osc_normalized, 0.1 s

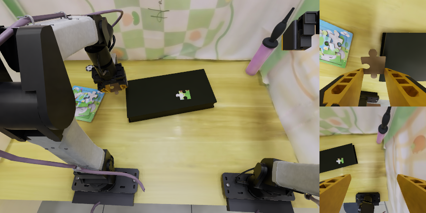R 268 -275 320, 46 -2 -89, -1 -100 1, 94. L 298 237 98, 3 -3 -100, 26 -96 4, 41. Camera -57 53 576, 51 3 -86, 4 -100 -1

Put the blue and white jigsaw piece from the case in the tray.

[0.000, 0.000, 0.000, 0.000, 0.000, 0.000, -1.00, -0.013, 0.063, -0.019, 0.004, 0.007, -0.059, 0.26]
